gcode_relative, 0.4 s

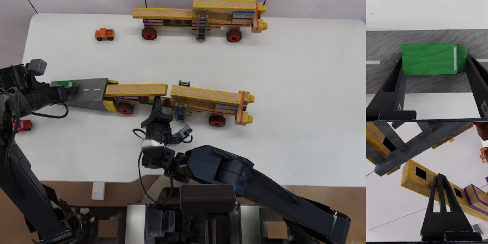R 353 104 120, 100 0 -1, 0 49 -87, 0. L 405 384 60, 58 -39 -72, -12 -91 39, 62. Camera -1 33 954, 32 0 -95, 0 -100 0

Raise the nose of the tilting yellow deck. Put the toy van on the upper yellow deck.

T2 G91 G1 X-5.2 Y-32.8 Z15.0 A-0.5 B0.0 C-0.1 S21.0
